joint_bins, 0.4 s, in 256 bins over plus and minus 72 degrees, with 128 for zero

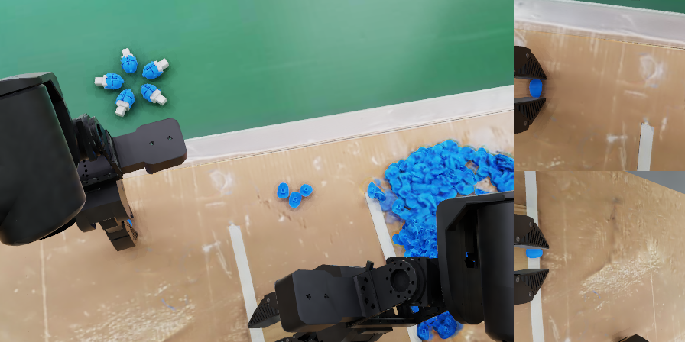R joints -27 -51 54 -149 -42 69 19, 211 10 46, -4 60 -80, 100 -3 -8, 25. L joints -90 45 -103 -115 43 73 -37, 393 168 15, 0 0 -100, -99 -12 0, 23. Camera 151 31 768, 35 -7 -93, -19 -98 0

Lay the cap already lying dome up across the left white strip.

122 139 113 138 111 151 128 88 137 127 149 129 150 150 147 39
